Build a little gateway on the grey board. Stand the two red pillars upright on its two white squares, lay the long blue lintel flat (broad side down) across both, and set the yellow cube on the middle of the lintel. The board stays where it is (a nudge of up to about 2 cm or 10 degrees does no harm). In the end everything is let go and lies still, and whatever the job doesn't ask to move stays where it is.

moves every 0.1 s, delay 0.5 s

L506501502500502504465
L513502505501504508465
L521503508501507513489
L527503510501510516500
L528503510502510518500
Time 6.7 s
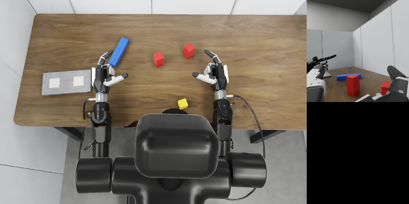C571 R546742375421462548551504586105e563760269 L461733371579456543449492586105e442757268

L528503511502510518500
L529504511501510517500
L529504511501510518500
L528504510501510518500
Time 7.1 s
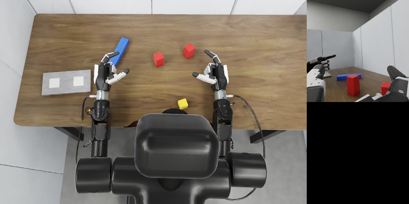C571 R546742375421462548551504586105e563760269 L467733373587468537457483589070e439756272

L528503510501510518500
L528503511502510518500
L528503511502510518500
L528504511501510518500
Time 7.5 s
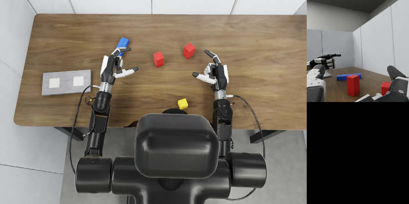C571 R546742375421462548551504586105e563760269 L476735377596490525473472592070e433753281

L528503511501509518500
L528503510502509518500
L528503510502510518500
L528504511501510518500
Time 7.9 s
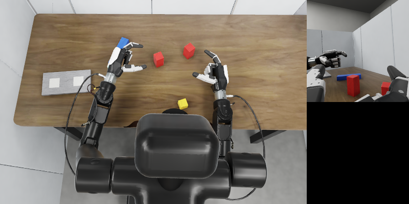C571 R546742375421462548551504586105e563760269 L485736381598513513492466594070e429749291

L527503511502509518500
L528502511502509518500
L528503511502510518500
L528503511502510518500
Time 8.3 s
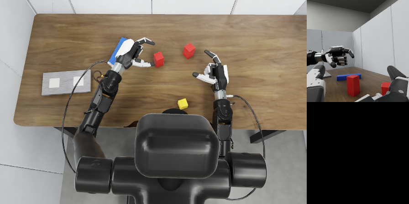C571 R546742375421462548551504586105e563760269 L495737385593536502512464593070e428742303

L527503511502509518500e521476531
L528503511502509518500e525476529
L531502510501510517500
L531502509502510518500
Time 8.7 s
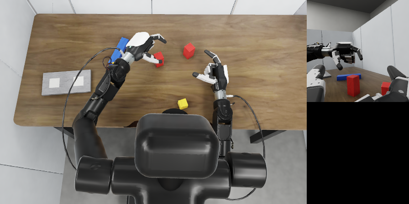C571 R546742375421462548551504586105e563760269 L504738389582557492532467589070e431734316

L529502510502509518500
L529503510502509518500
L528504510502509518500
L519502506501506512500
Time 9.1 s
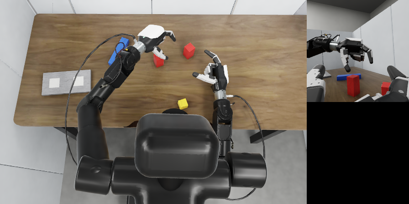C571 R546742375421462548551504586105e563760269 L512739394564575485549475584070e438724327

L516502505501505510500
L515505505501505510500e527485507
L512507506501504511500e528486505
L514504503500504508500
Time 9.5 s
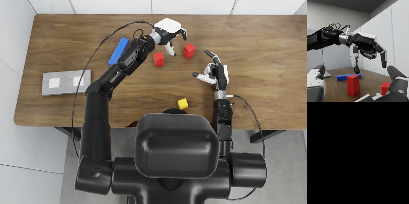C571 R546742375421462548551504586105e563760269 L522740398543588480563486577070e449713336

L511503502500503506500
L507504503501502505500
L505507503501502505500
L506507502500502505500
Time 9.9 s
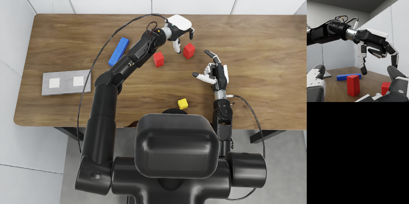C571 R546742375421462548551504586105e563760269 L527741401530593480569494572070e458706340

L507506502500502505500
L505504502501502504500
L502502501
hold
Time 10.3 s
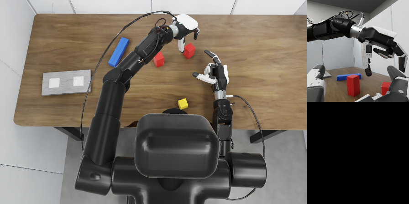C571 R546742375421462548551504586105e563760269 L531742402524595479572498570070e465702341

hold
hold
hold
hold
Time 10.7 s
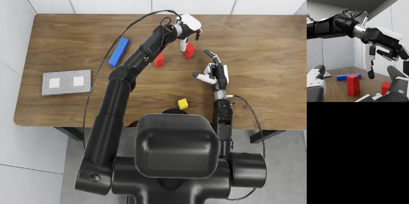C571 R546742375421462548551504586105e563760269 L533743402519596479574500568070e469700341

hold
hold
hold
L500507500
L500513500
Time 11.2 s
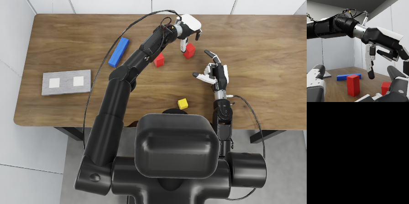C571 R546742375421462548551504586105e563760269 L532743402518596479573501568070e470700341

L500519499
L500523498
L499523498
L499520498
L499514498
L499510499
L499506499499499500460
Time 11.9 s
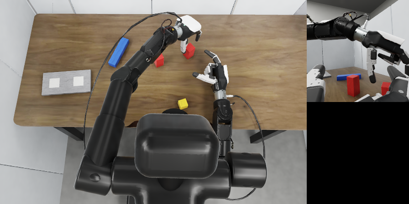C571 R546742375421462548551504586105e563760269 L533748403519596480574500568070e472701340

L499503499499499500460
L500502499499500500471
L500502499500500500482
L500501499500500500482
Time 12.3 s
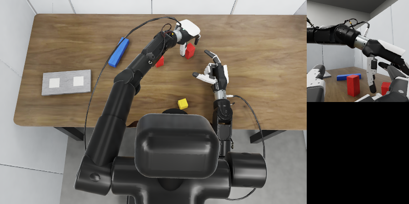C571 R546742375421462548551504586105e563760269 L533753403518596480574500568070e473703339

L499502499499500500482
L498488499
L497473500
L489457498501499499490
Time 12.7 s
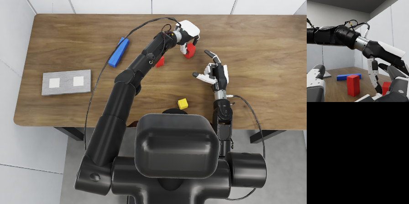C571 R546742375421462548551504586105e563760269 L533754403518596480573500568036e474703339

L478447498
L464450495501498498490
L455459493501497498490e443490504
L454473492501497499490e448495499
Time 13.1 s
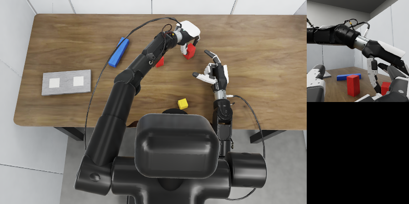C571 R546742375421462548551504586105e563760269 L532751401517596477574503567036e470702340

L456482494501497501490
L460487492500497500490
L477491495
L476491495501498499490
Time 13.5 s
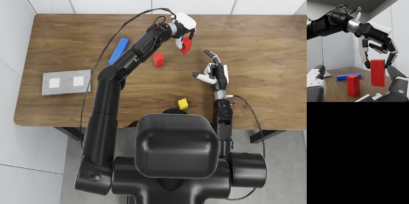C571 R546742375421462548551504586105e563760269 L522733399520596478572501570036e456700342

L469490493500496500490
L463489491500496500490
L473492496500497500490e481507492
L474494495500497499490e482510491
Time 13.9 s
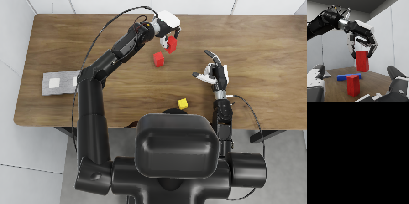C571 R546742375421462548551504586105e563760269 L507729396519596480569501572036e440699340

L471494492500497498490
L465493490500496499490
L473494496500496500490
L473495495500496500490
